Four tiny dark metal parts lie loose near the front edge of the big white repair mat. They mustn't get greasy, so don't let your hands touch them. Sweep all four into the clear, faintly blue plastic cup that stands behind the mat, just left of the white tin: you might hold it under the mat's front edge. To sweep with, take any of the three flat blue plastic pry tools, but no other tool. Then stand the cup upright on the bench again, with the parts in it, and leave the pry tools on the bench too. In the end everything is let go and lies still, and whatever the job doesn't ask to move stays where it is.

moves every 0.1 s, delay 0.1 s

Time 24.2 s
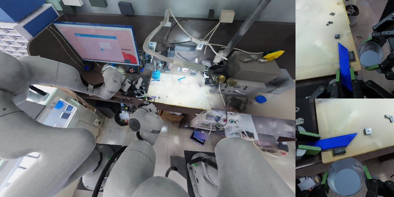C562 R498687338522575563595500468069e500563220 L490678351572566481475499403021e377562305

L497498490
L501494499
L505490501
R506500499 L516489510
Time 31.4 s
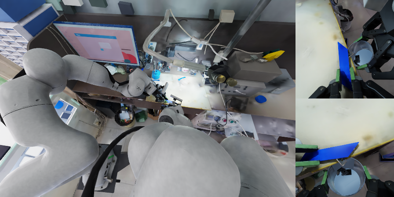C562 R539687330526581553590500457069e505550239 L532678342568568473463499407021e400572320

L499498500
L499498500
hold
hold
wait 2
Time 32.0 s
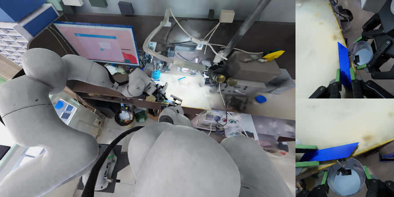C562 R539687330526581553590500457069e505550239 L532678342568568473463499407021e400572320

hold
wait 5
L499501497500505500490
L499501494500510500490
L499500498500508500490
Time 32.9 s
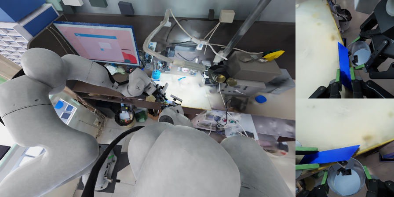C562 R539687330526581553590500457069e505550239 L531678341566569470459500409021e400572320

L501500502
hold
hold
hold
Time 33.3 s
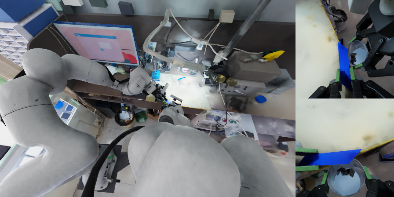C562 R539687330526581553590500457069e505550239 L531677341565569467455499411021e399572320

hold
R496500494 L492493510
R492501487 L484484520500499500490
R490501482 L477478525
R494501487 L485485513
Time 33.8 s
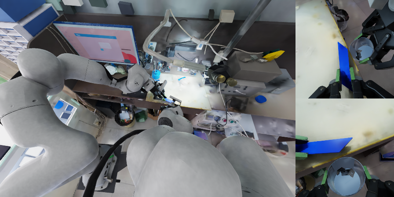C562 R537687328525581553590500457069e506550236 L527674346566569468456500410021e397572319

R493489497 L484495509499497500490
R490478504 L478501511499494500490
R486472503 L465501515500493500490
R491482499 L474499508500497500490
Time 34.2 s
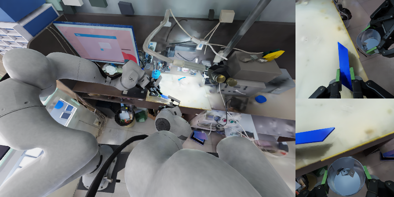C562 R533681327525581553590500457069e508546229 L518672352567568471462499408021e391569316

R493483501 L479499506500497500490
R491479504 L478500511500495500490
R487473504 L466501515500493500490e476501486
R491482501 L474501507500496500490
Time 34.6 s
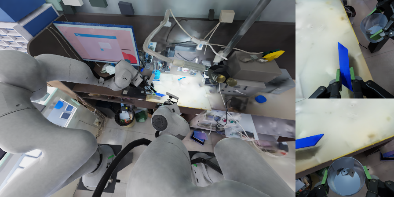C562 R529672328525581554590500457069e514540223 L508672357569569477468500405021e383568312

R499490513501500499490 L479500506500496500490
R503493525502498499490 L478501511499494500490
R502491533502497499490 L467502516500493500490
R500495521 L474501508500496500490
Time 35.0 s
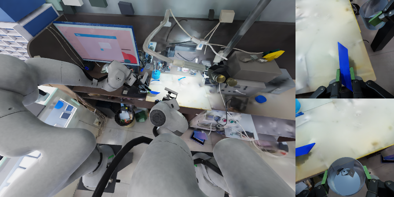C562 R529667335525579556591500458069e515539222 L497673362571569482476500403021e376569307

R502499521501498499490 L479500506500497500490
R505501527502497499490 L478500511499495500490
R509502537503497499490 L466501516499493500490
R506502525 L475501508500496500490
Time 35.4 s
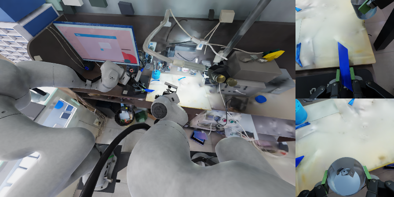C562 R530666345524577559592500461069e512541230 L486673367572569487483499401021e371569303

R504503523502498499490 L482502506500497500490
R505503526503497498490 L483504509500496500490
R510504537505497498490 L473506513500494500490
R507503525 L481503506500497499490
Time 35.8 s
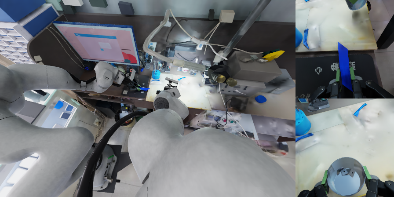C562 R534666359524573564594500465069e509546241 L474675372572569493491500400021e367569299

R505503522503499499490 L496505501e495508498
R506503526504499498490 L504508499
R511504537506498498490 L500512502
R508505525503499499490 L498508501
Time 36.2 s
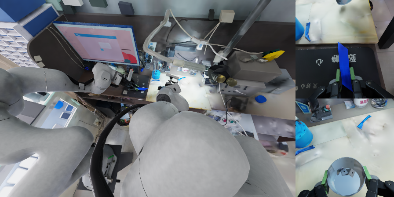C562 R536667368524570568594500466069e506552248 L473677372573568493491500400021e365571298

R506504522503499499490 L499504501
R506502526504499499490 L501502500
R513504536506499498490 L500503500
R510505525503500499490 L500503500
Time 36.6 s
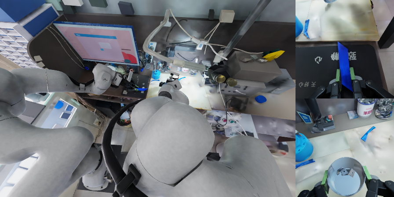C562 R540668379525565572595499468069e504559256 L472679372573568493491500400021e365573298

R507503522502500500490
R507501525502500500490
R516502536504500499490
R511503526
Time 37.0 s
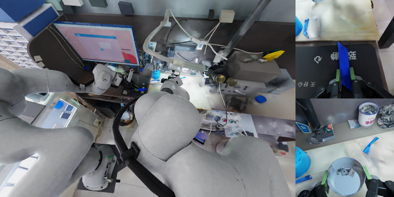C562 R546668392526560576595500468069e504567265 L472679372573568493491500400021e365573298

R507504522502500500490
R508501524502500499490
R515501536503500499490
R511503525
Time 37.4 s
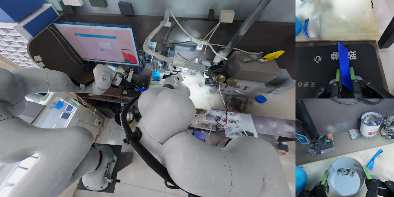C562 R549668400526557578595500468069e506572271 L472680372573568493491500400021e365573299

R507503522502500500490
R508501525502500499490
R512502533503501499490
R513503533503500500490
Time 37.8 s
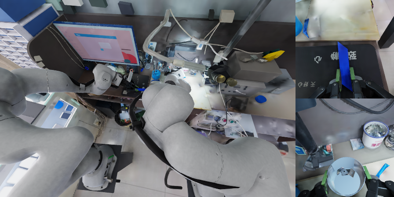C562 R553669411527554580595500468069e508578279 L472680372573568493491500400021e365573299

R508503526
R504503520501500499490
R503502512
R503503510
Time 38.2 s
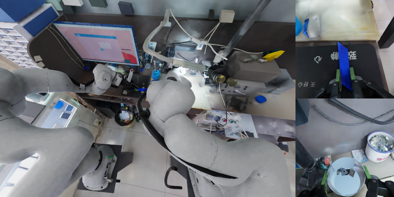C562 R556670420527552581595500469069e512583286 L472680372573568493491500400021e365573299

R504504509501500501490
R505504512
R503504511
R501503508501501500490
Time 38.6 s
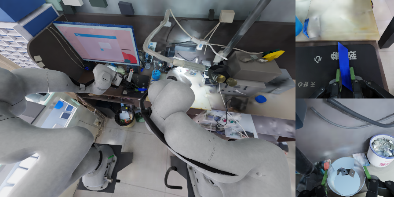C562 R557671424527551582595500469069e514586288 L472680372573568493491500400021e365573299

R501504504
R501507501
R501508500
R501505501
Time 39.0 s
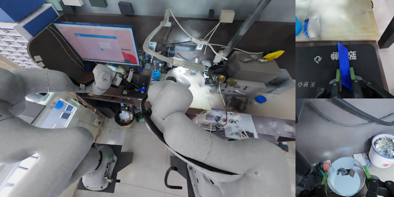C562 R557673425527550582595500468069e514588288 L472680372573568493491500400021e365573299

R501503501
hold
hold
hold
R501500501499500500518 L500499500500499500519
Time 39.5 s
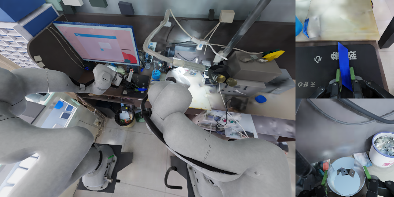C562 R557674425528550582595500468069e514589289 L472680372573568493491500400021e365573299

R500500500499500500519 L500499500500499500519
R500499500499500500518 L500499500500500500519
R500499500500500500512 L500499499499500500510
R497498488499500500500 L496486501
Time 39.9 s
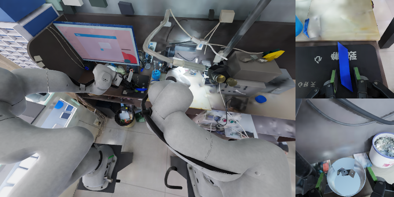C562 R557673426527551582595500468086e514588289 L473680372573568494492500400040e364572298

R494496479497500501500 L492475501
R492494474497500501500 L490472499
R496495485 L493485497
R498498490499500500500 L498490499
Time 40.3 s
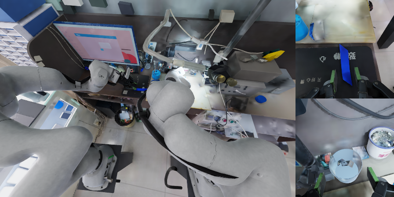C562 R555672419527553580595500468087e512583285 L470671373573568493492499400040e363568295

R498499491 L498489500
R496497488498500500500 L496486500
R497497489 L495489499
R499497492 L498492499
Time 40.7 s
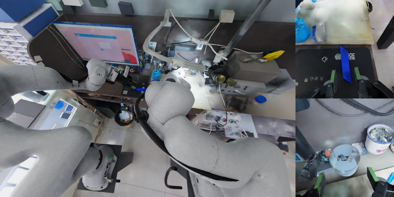C562 R553671415527555579595500468087e511581283 L468667373573568494492499400040e363566293

R499498493 L498493499
R498498493499500501500 L497492499
R498497492 L497491499
R499498494 L498493499
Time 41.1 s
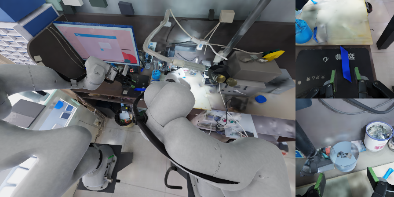C562 R553670412526556579595500468087e510578281 L467664373573568494492499400040e362565291

R500500496 L499496499
R499500498 L499499498
hold
hold
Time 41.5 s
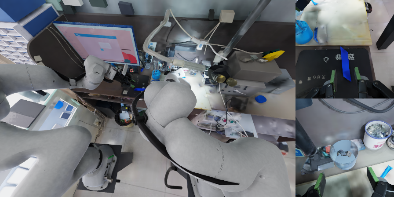C562 R552670411526556578595500468087e510577281 L467663373573568493492499400040e362564291

hold
hold
hold
hold
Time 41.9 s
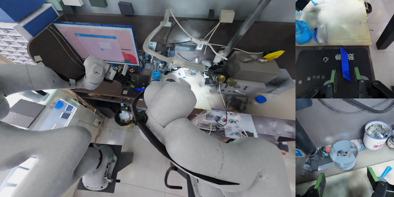C562 R552670411526556579595500468087e510577281 L467663373573568493492499400040e362564291

hold
hold
hold
hold
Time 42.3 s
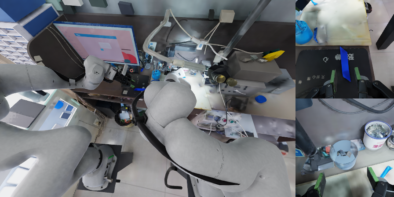C562 R552670411526556579595500468087e510577281 L467663373573568493492499400040e362564291

hold
hold
hold
hold
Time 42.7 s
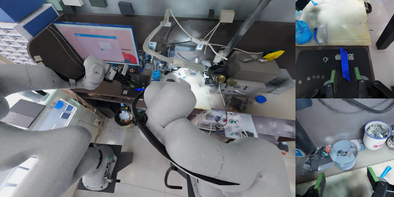C562 R552670411526556579595500468087e510577281 L467663373573568493492499400040e362564291

done
